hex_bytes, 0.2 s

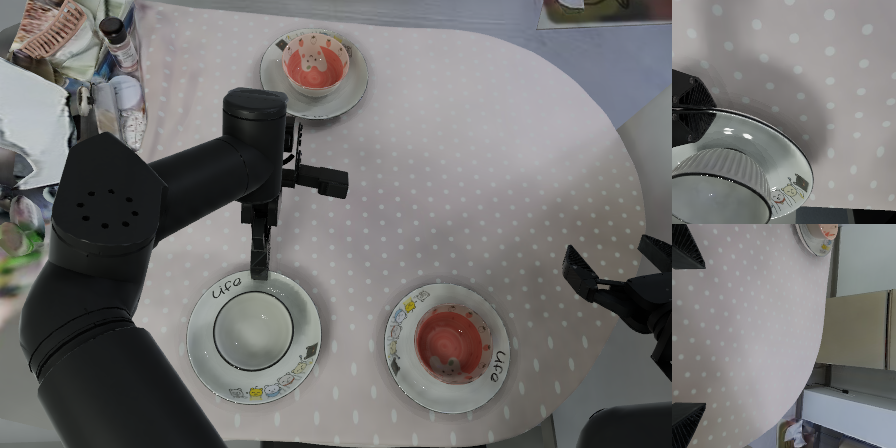R 439 683 235, -11 58 81, 99 -2 16, 108. L -58 834 214, -4 78 -63, -5 -63 -77, 4. Camera 878, 7 94 34, 100 -8 0

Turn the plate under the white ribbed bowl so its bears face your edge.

8008008008008008000008B68048048066EA96CFFF
